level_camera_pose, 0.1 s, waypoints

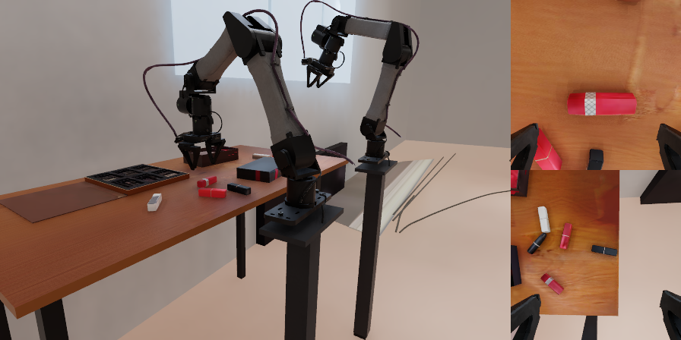R 244 -20 1370, -37 89 25, 57 0 82, 90. L -158 215 950, -2 100 2, 51 -1 86, 90. Camera 287, 0 24 97, 100 0 0
R561495592463589525557500582090 L460554487498600502551499586090

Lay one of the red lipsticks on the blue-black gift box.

L462559489500600500550500586090
